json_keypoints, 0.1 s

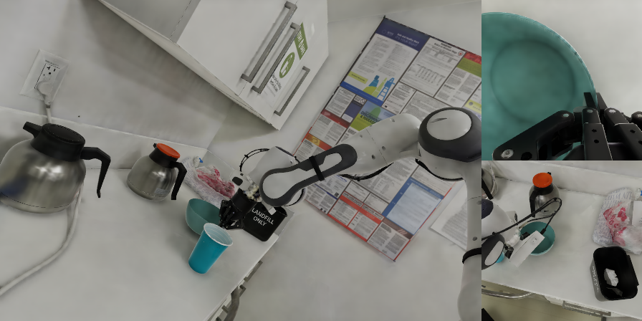R 612 22 69, 15 -1 -99, -99 1 -15, 4. Camera 62 665 425, 70 -70 -14, -54 -65 53
{"arm": {"points": [594.7, 23.1, 187.4, 624.3, 21.7, 70.5, 600.3, 21.9, 66.9]}}

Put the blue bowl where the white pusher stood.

{"arm": {"points": [594.5, 19.3, 205.7, 622.5, 19.3, 88.6, 602.8, 19.4, 85.6]}}
